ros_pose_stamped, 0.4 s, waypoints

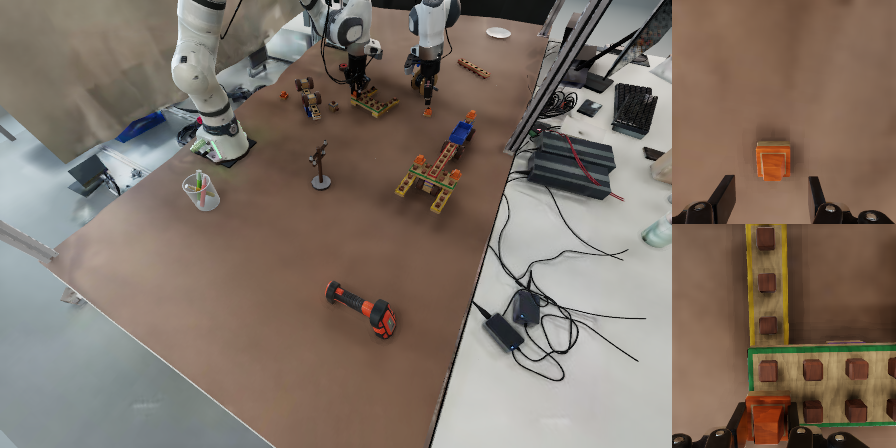R 299 -9 61, 0 0 -100, 97 -24 0, 31. L 605 80 72, 20 4 -98, -21 98 0, 54. Camera 821 -1087 765, -29 48 -83, 87 49 -2
right_pose: {position: {x: 0.2990, y: -0.0087, z: 0.0607}, orientation: {x: 0.787, y: 0.616, z: 0.001, w: 0.001}}
right_gripper: {position: 0.0310}
left_pose: {position: {x: 0.6050, y: 0.0803, z: 0.0724}, orientation: {x: -0.105, y: 0.989, z: 0.012, w: 0.104}}
left_gripper: {position: 0.0538}

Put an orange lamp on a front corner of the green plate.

right_pose: {position: {x: 0.2984, y: -0.0081, z: 0.0507}, orientation: {x: 0.786, y: 0.618, z: 0.001, w: 0.001}}
right_gripper: {position: 0.0001}
left_pose: {position: {x: 0.6127, y: 0.0800, z: 0.0477}, orientation: {x: -0.105, y: 0.989, z: 0.012, w: 0.105}}
left_gripper: {position: 0.0535}
